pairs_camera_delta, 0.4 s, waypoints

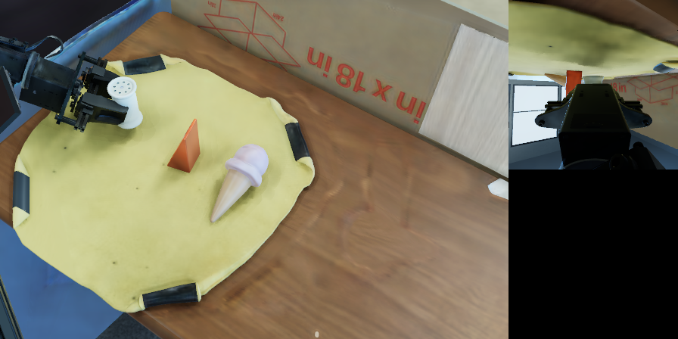R -144 -71 679, 90 32 28, 9 -79 60, 25. Camera 549, 0 -59 -81

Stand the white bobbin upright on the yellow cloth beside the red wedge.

position x=-2 y=+8 z=+10 rotation rx=+0.2 ry=+0.3 rz=+0.6 grip=-25
